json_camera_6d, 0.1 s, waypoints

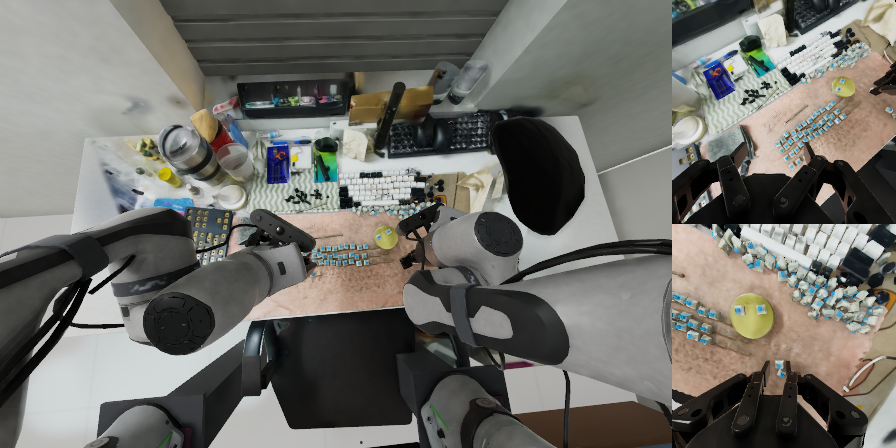R 220 90 691, -4 22 98, 90 -42 13, 29. L -104 54 591, 18 -14 97, 86 51 -8, 88. Camera 714, 4 -21 -98
{"right": {"position": [0.220, 0.090, 0.691], "rotation": [-0.440, -0.880, 0.177, 0.897, -0.423, 0.128], "gripper": 0.029}, "left": {"position": [-0.104, 0.054, 0.591], "rotation": [0.487, -0.848, -0.211, 0.855, 0.511, -0.083], "gripper": 0.088}}

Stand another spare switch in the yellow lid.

{"right": {"position": [0.221, 0.087, 0.697], "rotation": [-0.458, -0.872, 0.173, 0.888, -0.439, 0.138], "gripper": 0.028}, "left": {"position": [-0.103, 0.055, 0.591], "rotation": [0.497, -0.840, -0.218, 0.848, 0.524, -0.085], "gripper": 0.088}}
